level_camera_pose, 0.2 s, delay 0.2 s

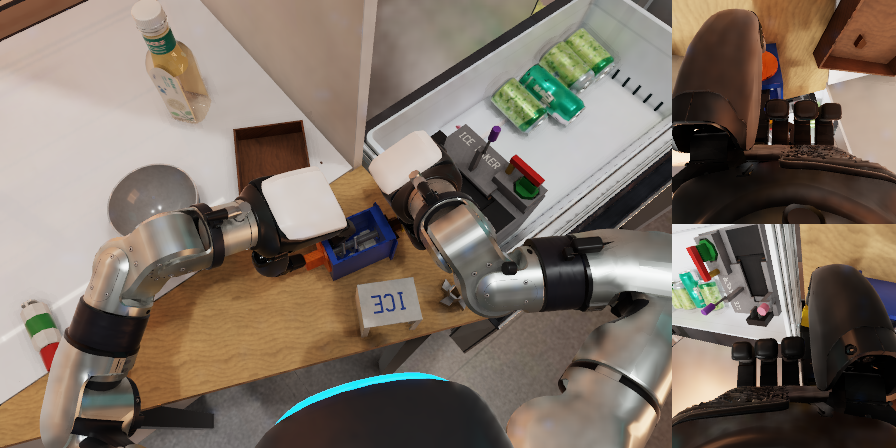R 97 572 273, -16 99 -1, -42 -6 90, 21, tips -63 82 184, -69 121 189, -56 85 122, -74 95 117, -93 101 109. L -25 567 217, 27 96 -2, -88 24 -41, 38, tips -25 -66 197, -26 -125 203, -29 -83 134, -49 -88 131, -70 -93 128. Camera 630, 0 91 41, 100 0 0
R524643318484599499458494590021t500500500i500500500m500500500r500500500l500500500 L494642304527596498412524459038t500500500i500500500m500500500r500500500l500500500

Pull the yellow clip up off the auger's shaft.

R525640318485599499458495591008 L494643304526597497412522459021
